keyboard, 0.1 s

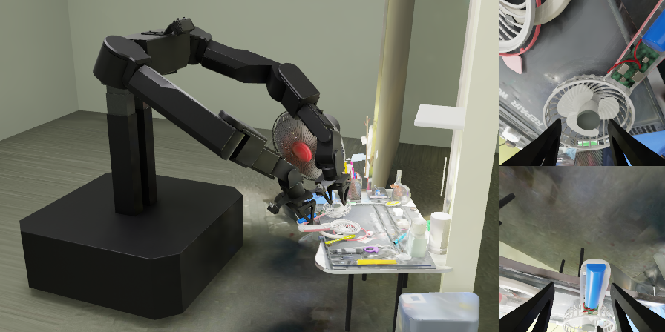R 181 781 1666, 37 92 11, -43 7 90, 57. L 291 757 1730, 23 97 4, -82 17 55, 47. Base. Camera 806, 0 34 94, 100 0 0

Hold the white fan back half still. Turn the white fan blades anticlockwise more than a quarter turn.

L> d1
